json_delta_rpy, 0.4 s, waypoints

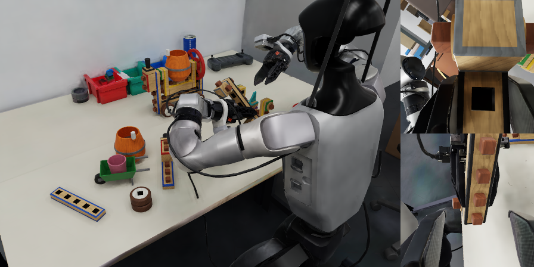R 264 -69 215, -18 86 -48, 89 -7 -46, 46. L 238 -5 144, -16 -92 -35, 82 8 -57, 31. Camera -325 574 625, 67 -49 -57, -59 -81 0

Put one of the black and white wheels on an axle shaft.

{"right": {"position": {"x": -0.2, "y": 15.6, "z": 7.5}, "rotation": {"roll": 1.0, "pitch": 3.0, "yaw": 2.5}, "grip": 0.55}, "left": {"position": {"x": -23.9, "y": -24.3, "z": -9.5}, "rotation": {"roll": 4.3, "pitch": -3.7, "yaw": -8.6}, "grip": 0.00}}
